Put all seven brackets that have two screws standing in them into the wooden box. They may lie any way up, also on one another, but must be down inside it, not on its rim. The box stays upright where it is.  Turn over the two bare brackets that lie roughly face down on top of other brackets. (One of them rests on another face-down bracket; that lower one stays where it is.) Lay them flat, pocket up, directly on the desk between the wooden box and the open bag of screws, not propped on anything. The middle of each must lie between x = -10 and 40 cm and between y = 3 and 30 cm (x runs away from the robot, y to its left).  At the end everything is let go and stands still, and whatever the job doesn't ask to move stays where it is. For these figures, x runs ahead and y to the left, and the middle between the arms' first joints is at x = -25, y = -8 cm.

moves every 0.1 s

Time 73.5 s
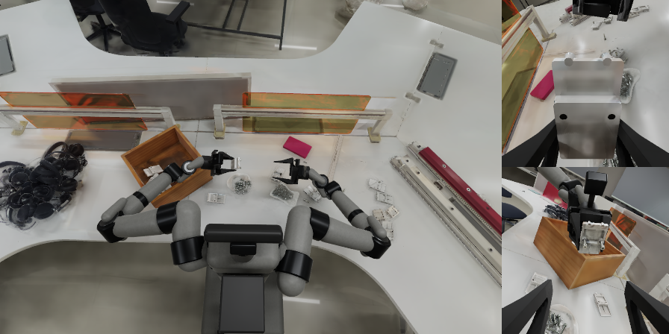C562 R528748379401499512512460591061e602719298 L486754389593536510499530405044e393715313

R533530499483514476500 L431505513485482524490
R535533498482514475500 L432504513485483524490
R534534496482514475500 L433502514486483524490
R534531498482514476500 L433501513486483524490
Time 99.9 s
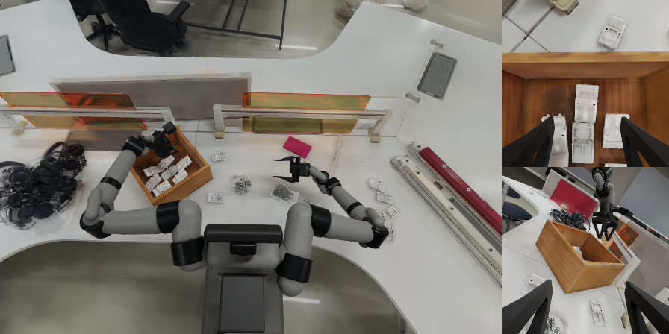C562 R527745379400494503506450587061e600718305 L419760415545582535561501420056e390700312

hold
hold
L500501498
L500501498
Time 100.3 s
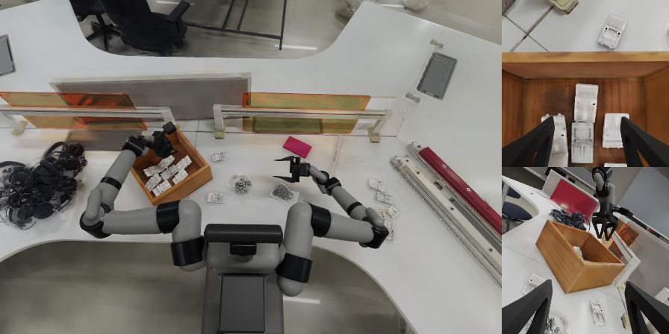C562 R527745379400494503506450587061e600718305 L419760415545582535561501420056e390700312

hold
hold
hold
hold
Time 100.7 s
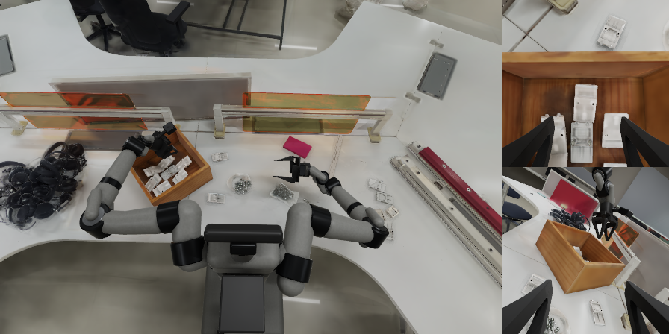C562 R527745379400494503506450587061e600718305 L419760415545582535561500420056e390700312

hold
hold
hold
hold
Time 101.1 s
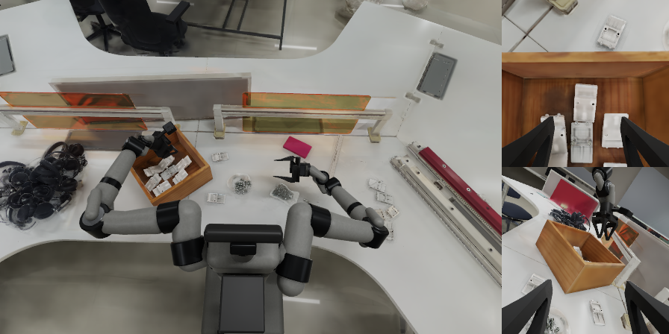C562 R527745379400494503506450587061e600718305 L419760415545582535561501420056e390699312

done
